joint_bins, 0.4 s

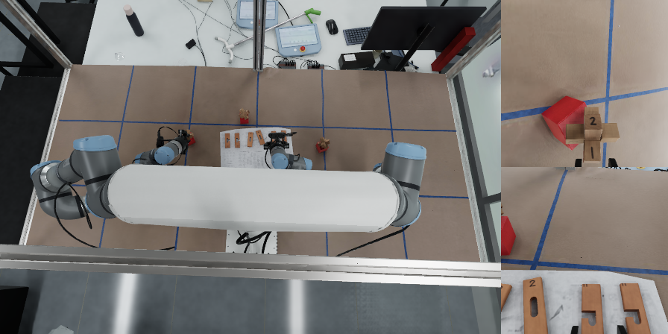R joints 17 -61 96 -73 62 72, 472 -116 68, 65 0 -76, 5 -100 4, 39. L joints -27 -86 -112 -135 -74 -160, 456 365 127, 62 -14 -77, 78 1 62, 28. Camera -181 -4 1635, 30 1 -95, 3 -100 -1

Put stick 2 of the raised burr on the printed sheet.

128 128 128 128 128 128 111 125 121 139 123 126 129 82
